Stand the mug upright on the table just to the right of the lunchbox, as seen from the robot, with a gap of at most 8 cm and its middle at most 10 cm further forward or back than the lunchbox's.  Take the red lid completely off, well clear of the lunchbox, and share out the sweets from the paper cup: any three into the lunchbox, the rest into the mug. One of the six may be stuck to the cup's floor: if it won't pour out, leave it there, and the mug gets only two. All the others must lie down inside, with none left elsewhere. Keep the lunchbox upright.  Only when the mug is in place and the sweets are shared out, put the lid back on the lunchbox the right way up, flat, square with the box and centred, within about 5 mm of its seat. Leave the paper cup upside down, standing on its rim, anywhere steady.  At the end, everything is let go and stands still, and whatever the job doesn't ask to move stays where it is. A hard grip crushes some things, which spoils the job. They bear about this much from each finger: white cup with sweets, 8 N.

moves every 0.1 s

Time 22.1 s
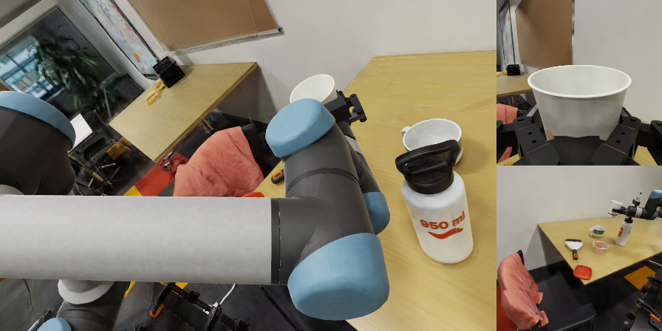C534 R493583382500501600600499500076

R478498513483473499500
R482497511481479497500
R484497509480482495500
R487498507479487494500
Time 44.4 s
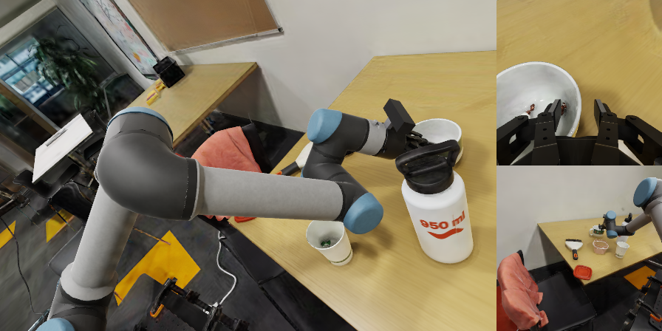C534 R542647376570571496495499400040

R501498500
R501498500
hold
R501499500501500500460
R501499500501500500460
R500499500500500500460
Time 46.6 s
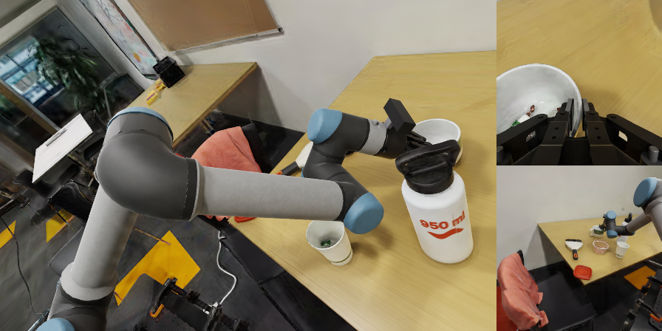C534 R542647376570571496495500400010

R500486500
R500481500
R500481500
R500484500
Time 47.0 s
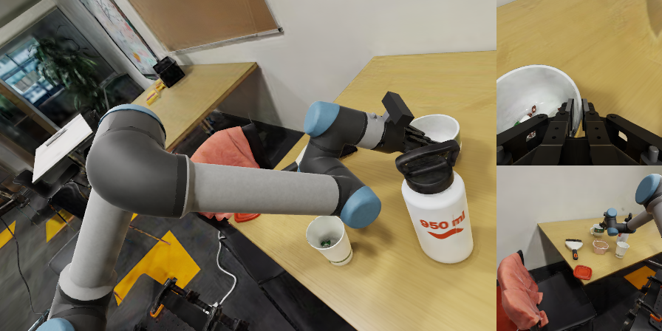C534 R542643376570571496495500400010

R500488500
R500493501
R501495501
R501496500
R501496500
R500496500
R501496500
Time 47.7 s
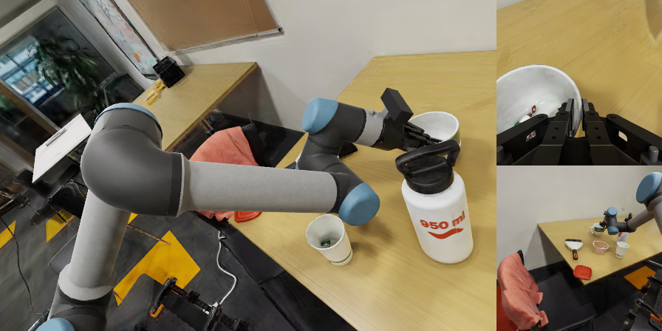C534 R542640376570571496495500400010

R500497500
R500498500
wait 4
R497495501499497502490
R494490501499494504490
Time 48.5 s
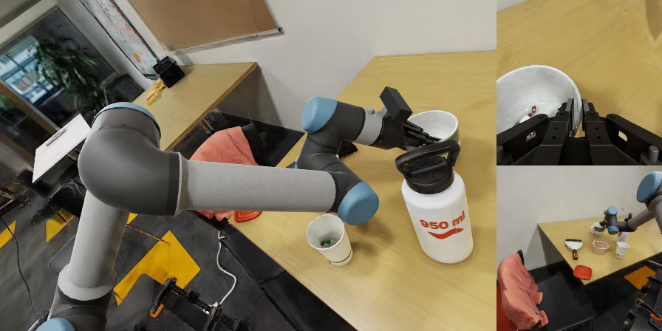C534 R541639377570572497497499400010

R487480501497487509490
R481474500496482512490
R473471500494478515490
R468475500494478516490
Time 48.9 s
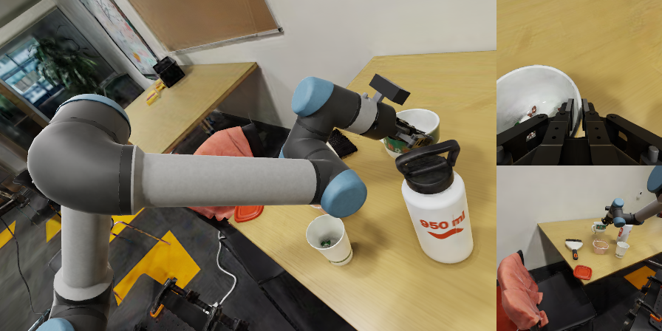C534 R534630377558581507519495402010

R463481500494477516490
R461484500494477516490
R459487501495477516490
R458488501494477517490
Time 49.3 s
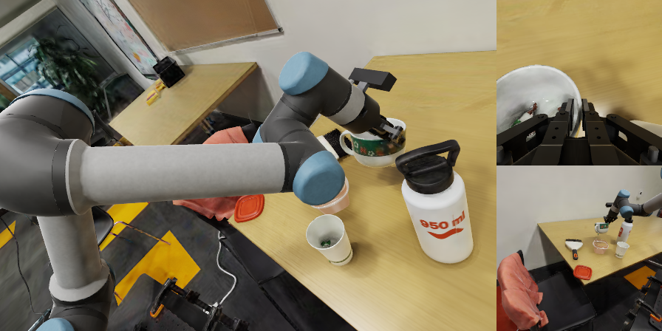C534 R520624377537592514547495412010

R460491500494477516490
R462492500492477514490
R467494500491477512490
R470494500490476511490
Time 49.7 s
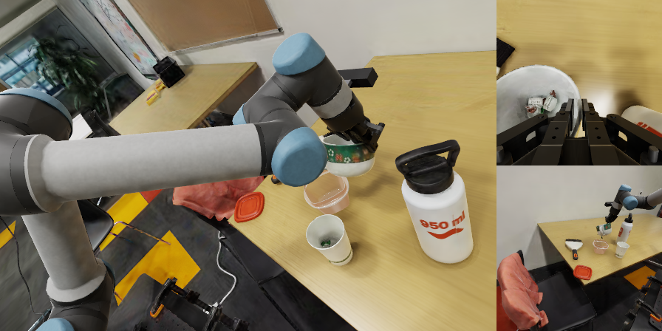C534 R508621377518597513568497427010

R475496499489476510490
R477497499489476509490
R481498499487476507490
R483499499487476506490
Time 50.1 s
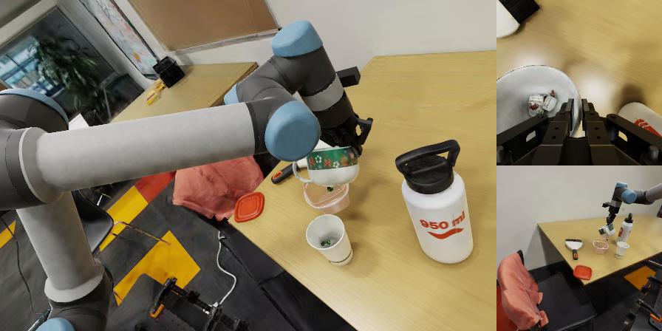C534 R499620377504600501589497454010

R486501499486476505490
R487504499486476505490
R488506499485476504490
R489506499485476503490
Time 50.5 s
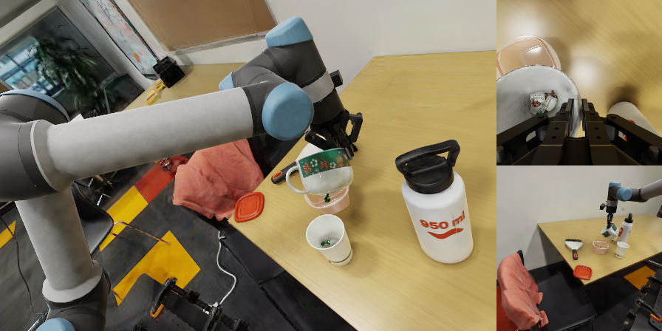C534 R494620376501599485598496483010

R490507499484477503490
R491507500484478503490
R491509501483480503490
R492509501483481503490
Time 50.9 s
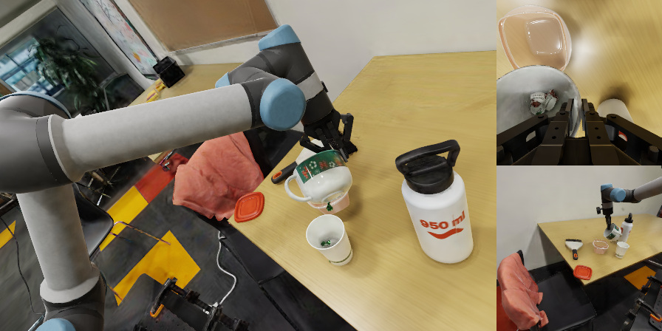C534 R491621376505594467599498510010

R493511503481486501490
R495511504480490500490
R496512506481496498490
R498511506483498497490
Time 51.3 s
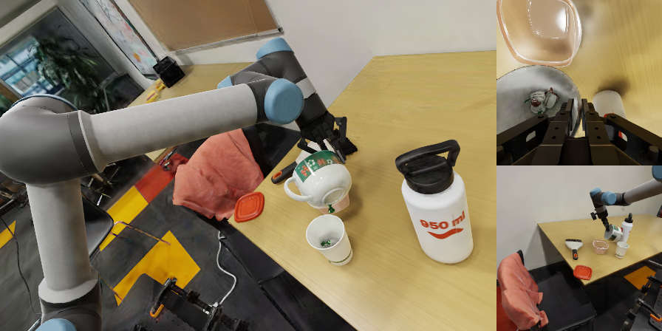C534 R489623377510585449598501521010

R498509505488500497490
R499507503491499498490
R499505501496500500490
R500504500
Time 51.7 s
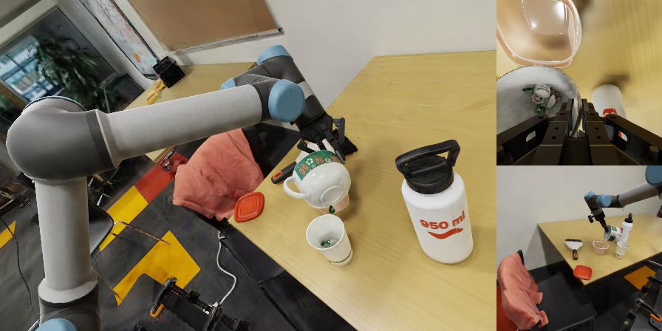C534 R489625379513579440598500521010

R500503500
R500504499
R500504499
R500503499
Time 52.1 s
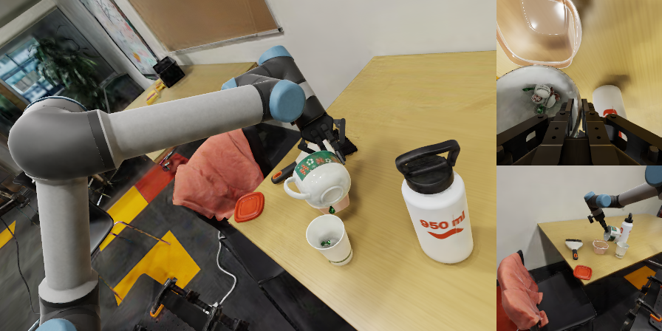C534 R489626379513579440598501521010

hold
hold
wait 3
R499500501498500499490
R499501502495500499490
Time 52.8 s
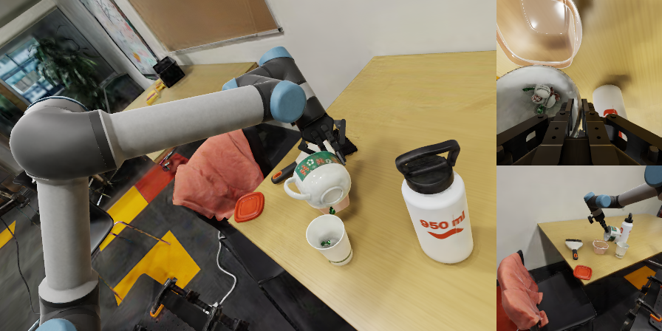C534 R489626379513578438598501521010

R499502505490500498490
R499504507486500497490
R498503508485499496490
R497503508486499496490
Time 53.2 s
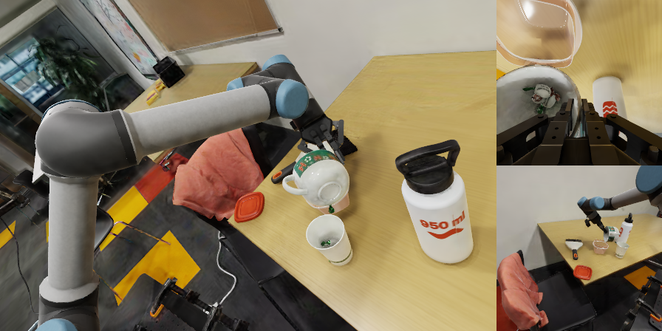C534 R488627381516566427598501521010

R498502507488500496490
R498502507489500497490
R499501506489500497490
R498501506490500497490
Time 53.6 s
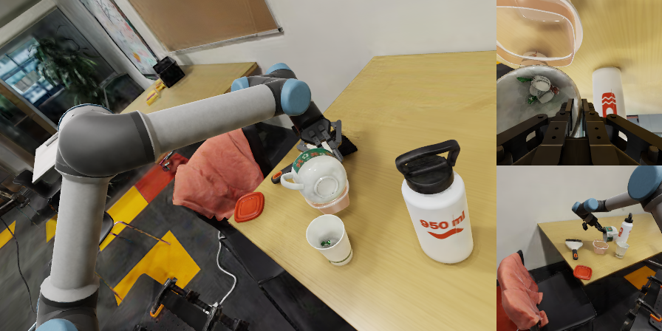C534 R488628383518556419598500521010

R498501506490500497490
R498501506490500497490
R498501506489500497490
R499501506490500497490
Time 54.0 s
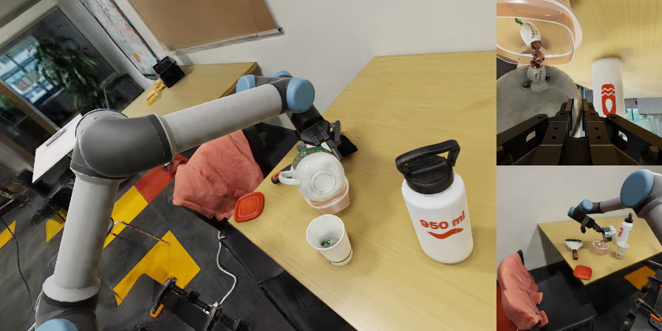C534 R487628384520542411598499521010

R498501506490500497490
R498501506490499498490
R498500506490500497490
R498501506490500498490
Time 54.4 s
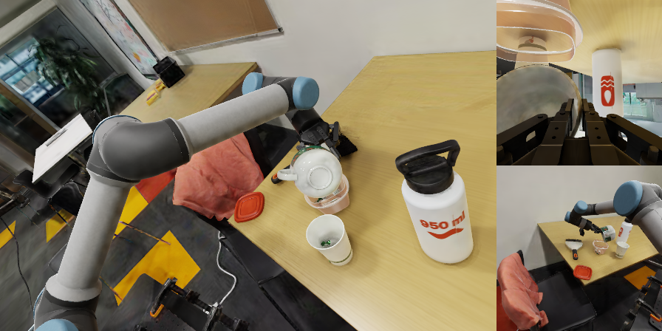C534 R487628386521530407598499522010

R498501506491500497490
R498502505492499498490
R499501504495500498490
R499501503497500499490
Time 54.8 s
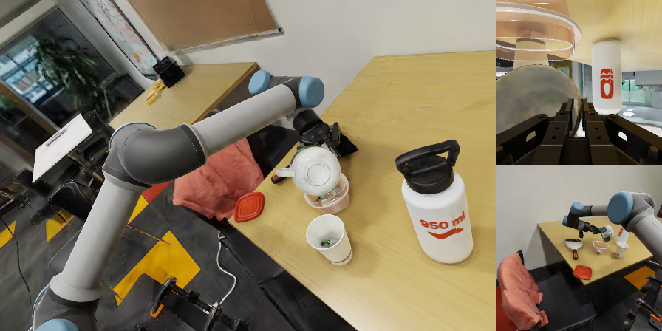C534 R487628388522521405598498522010

R499500502
hold
hold
hold
R499499498504500501490
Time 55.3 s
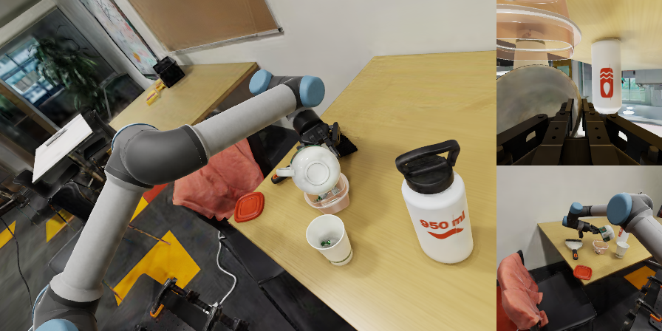C534 R487628388522521405597498522010

R500498496508500502490
R502495491518500505490
R503492487525500507490
R504489483531501508490
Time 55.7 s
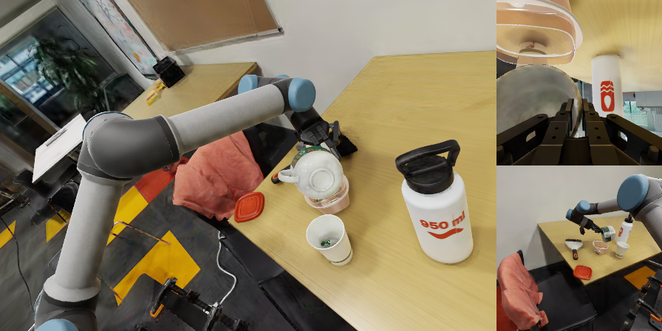C534 R487628386521538410597499522010

R504488483531502508490
R504488483532504507490
R503488482532505506490
R503489482532507505490
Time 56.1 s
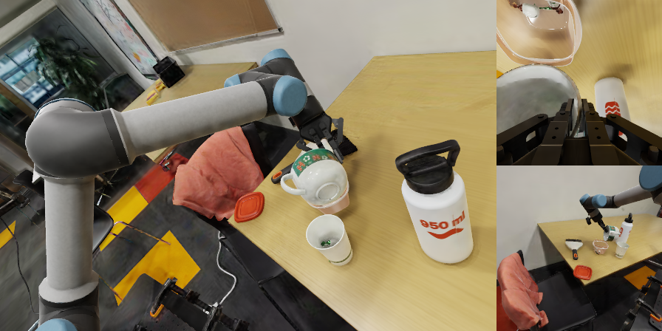C534 R488625380513572431598500518010

R502489483531508505490
R505490486530511502490
R507490488528514500490
R511492491526518497490
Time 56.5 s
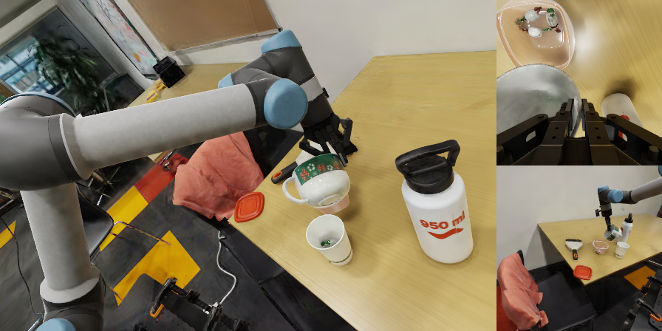C534 R490622375502594465600499503010

R512493493525519497490
R515494495523522495490
R516495496522523495490
R517495497521525493490
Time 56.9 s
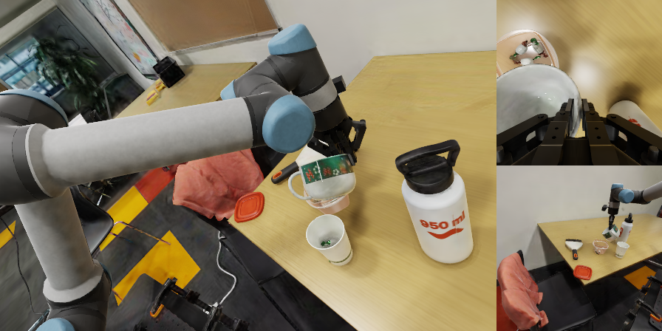C534 R495622373502600492597496475010

R517496498521525493490
R517496498519526492490
R517497497518526492490
R515499495517527490490
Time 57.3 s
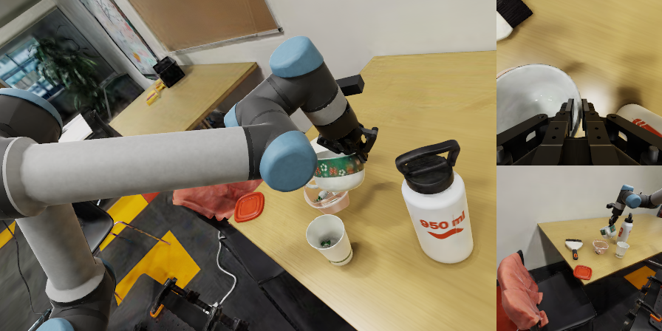C534 R501621372510599511586497448010

R514500494516527489490
R513502492514528489490
R512502491512528489490
R510505489510528488490
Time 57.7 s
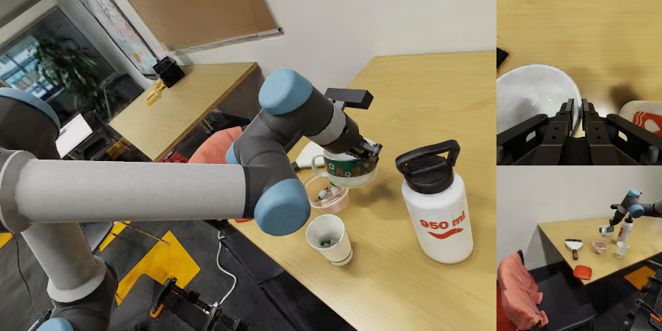C534 R506623370532592521559498419010

R509507488509529487490
R507510486507529487490
R506512485506529487490
R505515486504528488490
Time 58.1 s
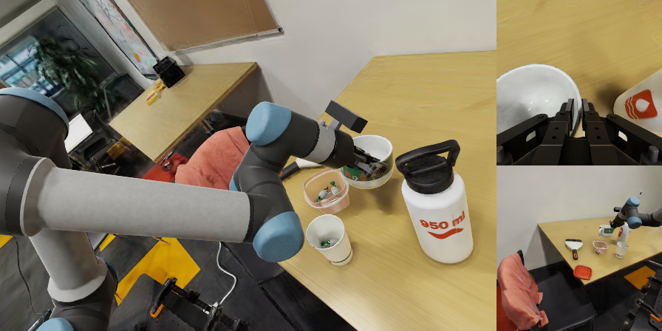C534 R509627365553584514527499404010

R504517486504527488490
R503520489504525489490
R502523490504523490490
R502530494503517492490
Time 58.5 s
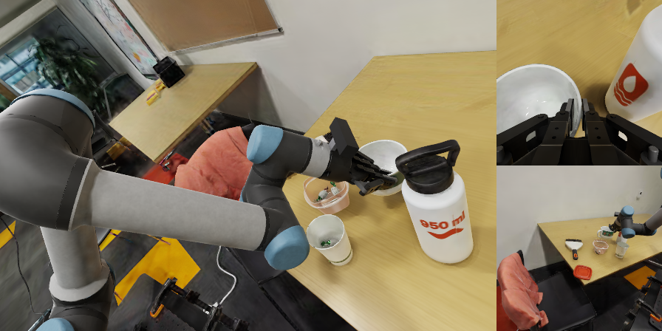C534 R510633361565576501499502400010

R501535496502513494490
R500532499501507496490
R500525500501505498490
R500515500
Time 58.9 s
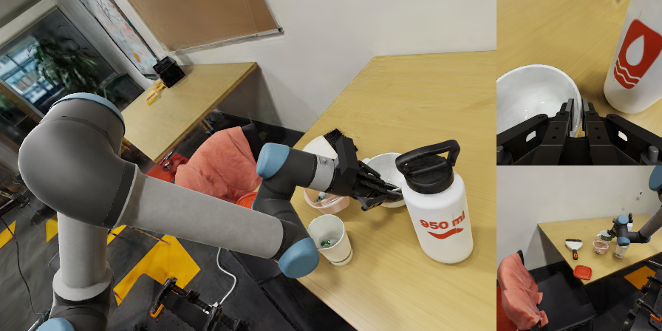C534 R510645360568573493487504401010

R501510500
R501504500
R502502500
hold
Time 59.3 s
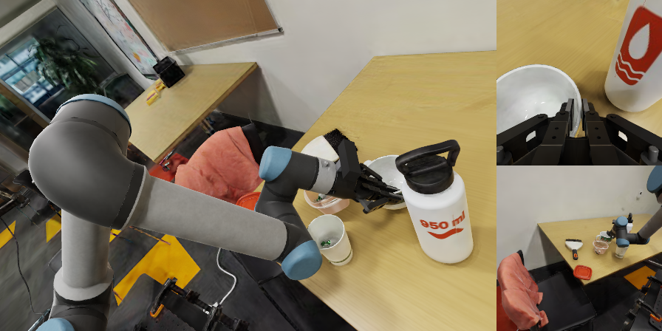C534 R511647360569573493486504401010

hold
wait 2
R500501500500500500525
R499501500500500500525
R499501500500500500525
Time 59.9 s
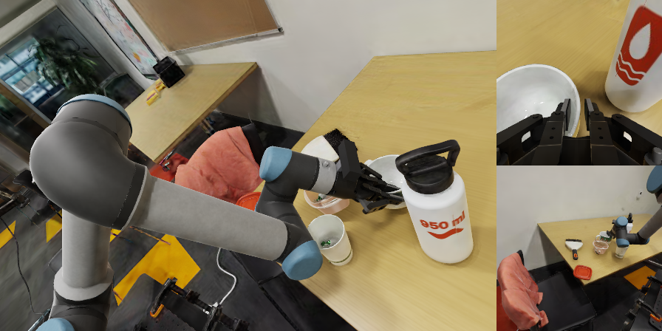C534 R511647360569572493486504401024

R500500500500500500517
R500496500500500500505
R500492500
R500478500
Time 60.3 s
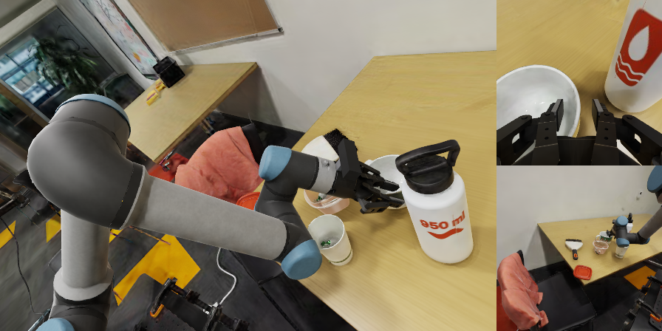C534 R511646360568573493486504401035

R500467500
R495462498500495500500
R491467497499489501500
R482476494497476503540
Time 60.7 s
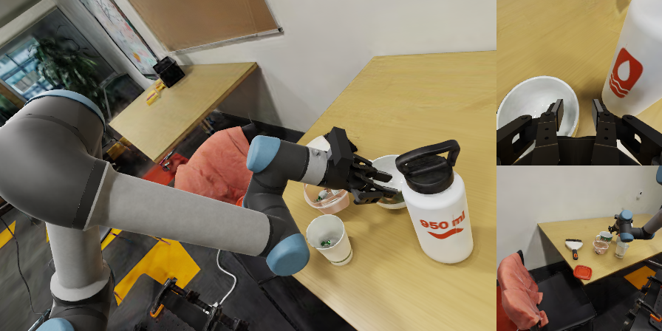C534 R508635359568573499495503400035

R476483492496468504540
R470488489496462504540
R470488489496462504538
R470489489496461504527
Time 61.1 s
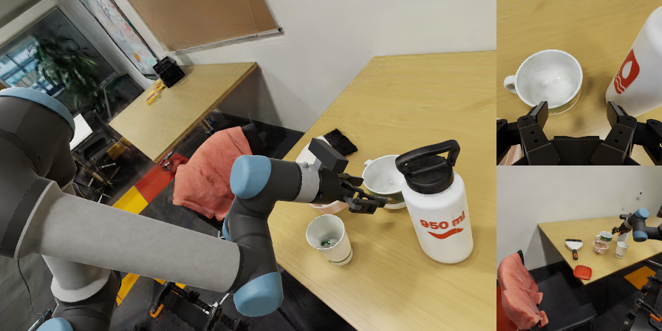C534 R498632356558578524539499408075

R470489489495461504515
R469490488497461504500
R469489488498462503500
R470490487501463502500
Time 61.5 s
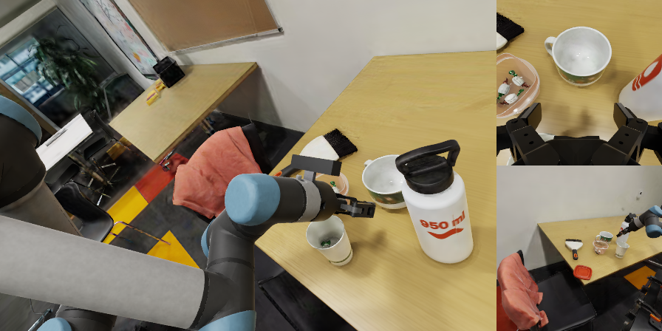C534 R487629351537582544578499437085

R471490486502464501500
R473491485506467500500
R474490484509469500500
R478491483516473498500
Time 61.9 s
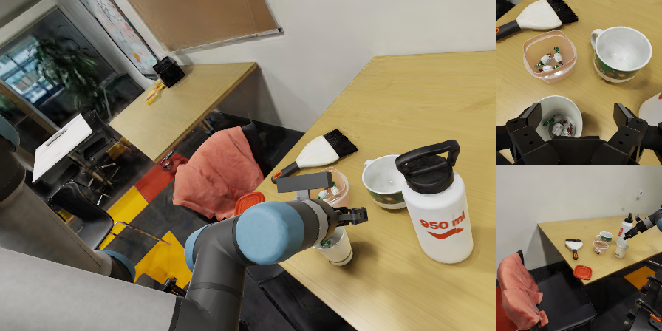C534 R477628346514578561596504474085

R481491482521475498500
R485493480529481497500
R487494480533484497500
R490500482536487498500
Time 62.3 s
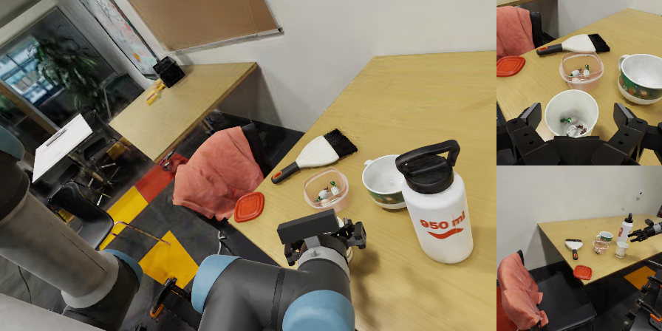C534 R471626340498556583600506498085

R493505485535486498500
R497511491529488498500
R500514495524491498500
R501512499516494499500
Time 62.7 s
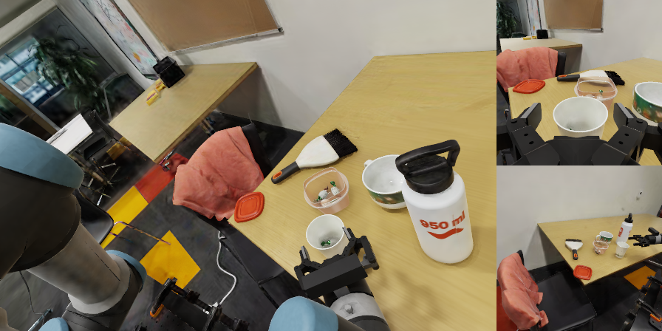C534 R469630337483518597599502517085

R502508499511496499500
R501503500505499499500
hold
hold
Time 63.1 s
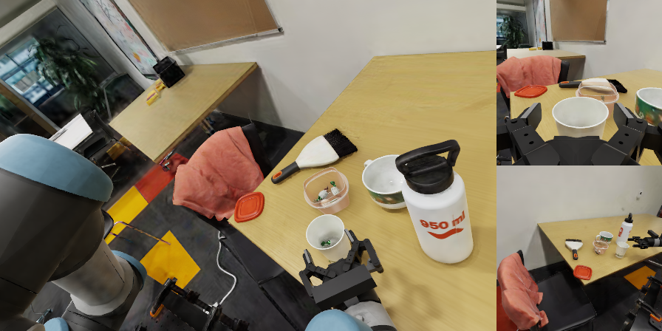C534 R469632337481511598598500519085

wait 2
R501505501
R501510502
R500522506
R499530510
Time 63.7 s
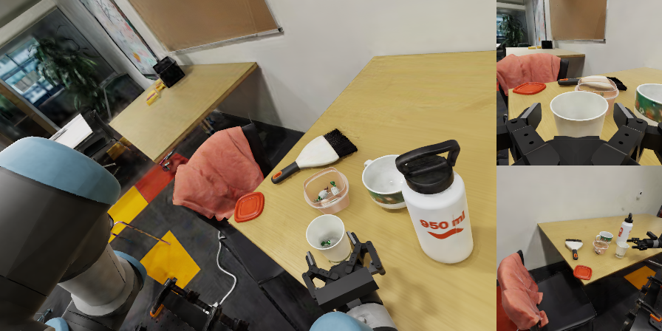C534 R469636338482511598598500519085

R497535514
R497534516
R496527520
R495521524
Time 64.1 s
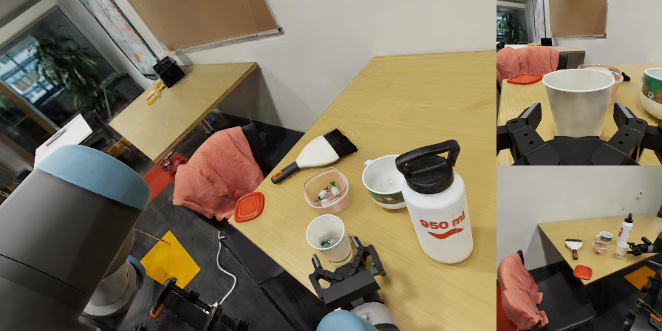C534 R468647342482511598598500519085

R495512524
R495507521
R496503516
R496502513
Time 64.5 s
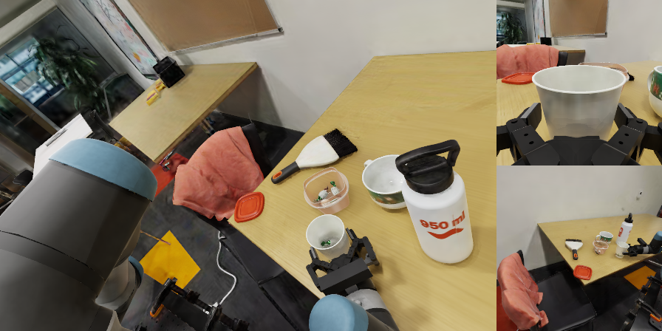C534 R467650350482511598598500519085

R498501509
R498500507
R499500504
R499500502
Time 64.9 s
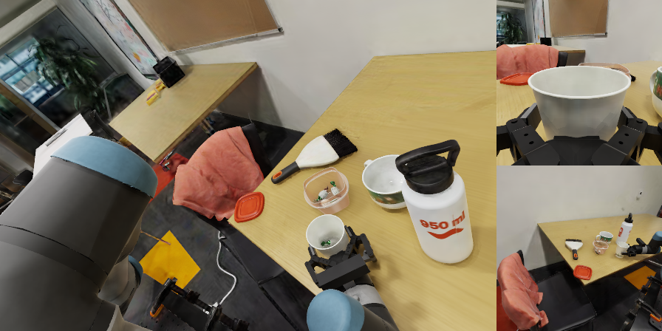C534 R466650352482511598598500519085

hold
hold
R499500501500500500491
R499499501500500500491
R500499501500500500491
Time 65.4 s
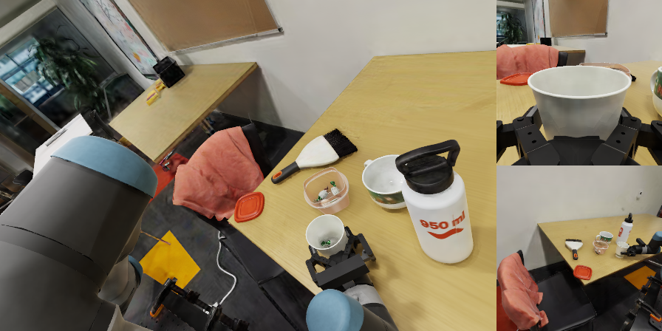C534 R466650352482511598598500519076

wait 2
R500498500
R500489500
R500481500
R500474500
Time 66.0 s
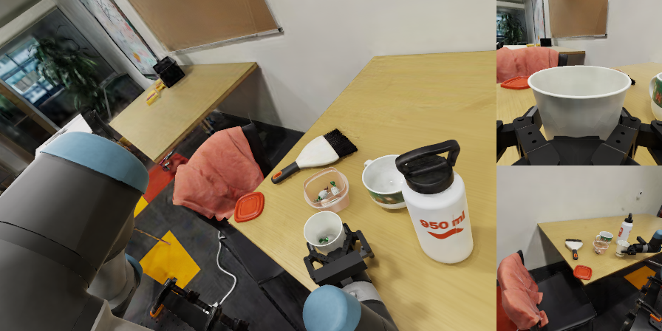C534 R466647352482511598598500518076

R500474500
R500479500
R500485500
R500493500
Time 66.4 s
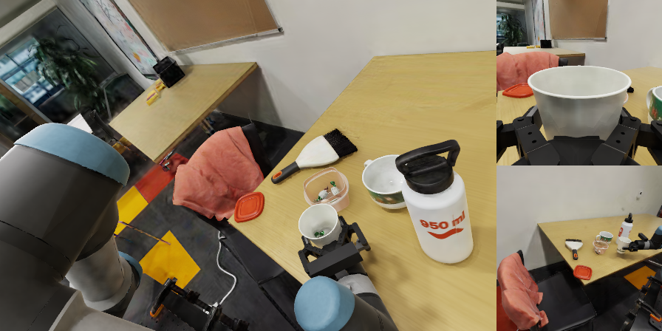C534 R466639352482511598598500518076

R499497500
hold
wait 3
R503499501497501500500
R505498502494503500500
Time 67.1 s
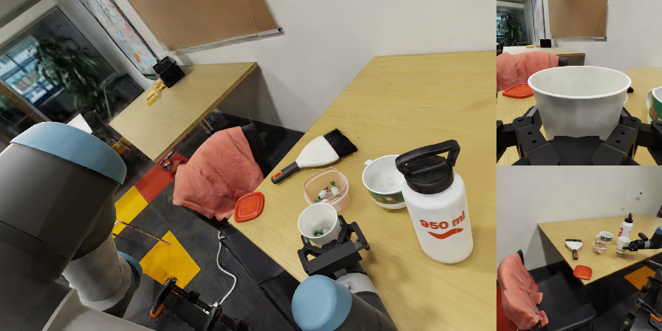C534 R467639352482513598598500518076

R511496506488507501500
R515495508484510501500
R519493510480513501500
R519493510479513501500
